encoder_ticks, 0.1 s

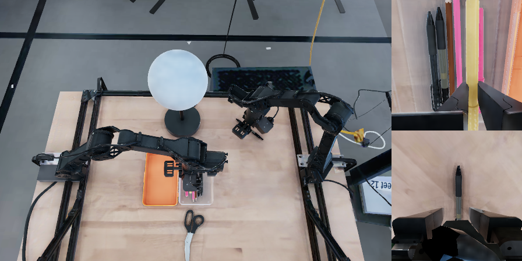R joints -40 105 61 -46 4 -176, 205 -224 31, 5 -5 -100, 73 -67 7, 38. L joints -2 132 110 -69 -1 88, -13 14 73, 1 0 -100, -2 100 0, 9. Camera -295 6 1051, 42 -1 -91, 1 -100 1
1597,3243,2737,1529,2094,42,38,2025,3546,3300,1269,2036,3049,9

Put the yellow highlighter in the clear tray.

1602,3241,2689,1574,2094,54,39,2024,3555,3255,1323,2034,3048,0
